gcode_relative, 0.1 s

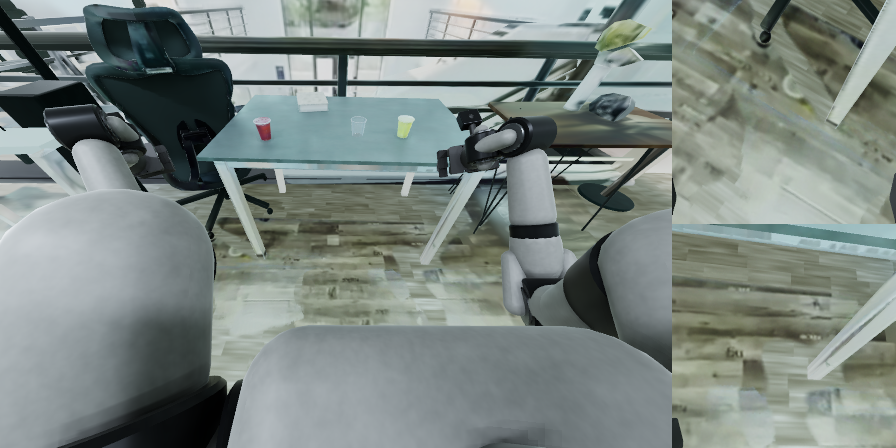R 592 -283 138, 73 -12 -67, 1 -98 19, 89. L 543 544 134, 60 37 -71, 52 -85 0, 90. Base. Camera 65 57 455, 68 -1 -73, 0 -100 1

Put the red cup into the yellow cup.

T2 G91 G1 X0.0 Y0.0 Z0.0 A0.0 B0.0 C0.0 S88.8
M100 (base) 4.7 -1.8 0.0
